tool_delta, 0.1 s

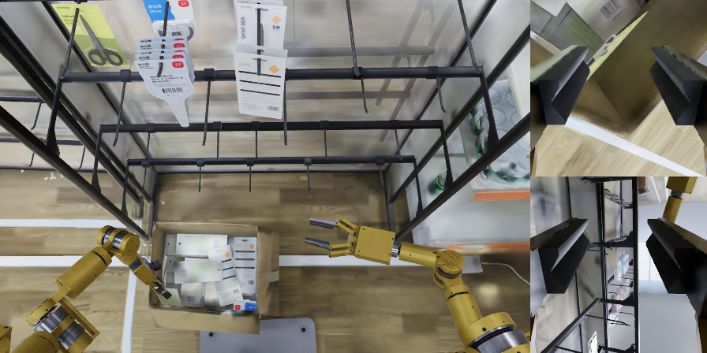R 115 1288 310, -94 20 27, -28 -3 -96, 43. L -366 1619 189, 24 93 -28, 60 -36 -71, 46. Camera 1909, -1 94 35, 100 1 0

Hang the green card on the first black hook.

R500500500500500500501 L499501502503497511493
